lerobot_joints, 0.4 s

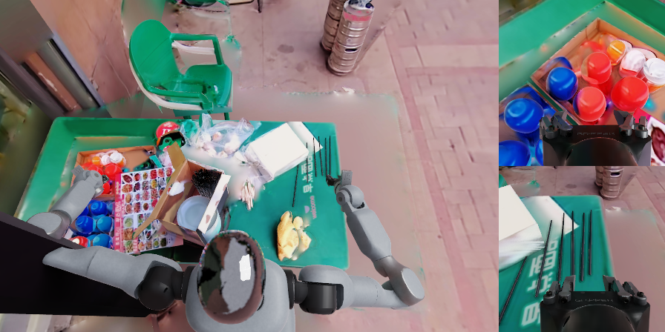R joints -58 30 9 102 79 -41 28, 553 -406 95, 67 -3 -74, -4 -100 0, 45. L joints 106 18 -25 -79 -149 15 -28, 457 716 106, 33 37 -87, 75 -66 0, 77. Camera -83 -46 1417, 45 3 -89, 4 -100 -1
{"right_j1.pos": -57.7, "right_j2.pos": 29.7, "right_j3.pos": 8.6, "right_j4.pos": 101.9, "right_j5.pos": 79.1, "right_j6.pos": -41.2, "right_j7.pos": 28.4, "right_grip.pos": 44, "left_j1.pos": 106.4, "left_j2.pos": 17.6, "left_j3.pos": -25.4, "left_j4.pos": -78.6, "left_j5.pos": -149.2, "left_j6.pos": 14.7, "left_j7.pos": -28.3, "left_grip.pos": 76}

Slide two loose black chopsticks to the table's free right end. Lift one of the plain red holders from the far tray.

{"right_j1.pos": -51.4, "right_j2.pos": 30.7, "right_j3.pos": 2.5, "right_j4.pos": 100.0, "right_j5.pos": 82.6, "right_j6.pos": -41.1, "right_j7.pos": 32.7, "right_grip.pos": 38, "left_j1.pos": 109.9, "left_j2.pos": 16.9, "left_j3.pos": -30.2, "left_j4.pos": -78.3, "left_j5.pos": -150.3, "left_j6.pos": 13.8, "left_j7.pos": -31.2, "left_grip.pos": 73}
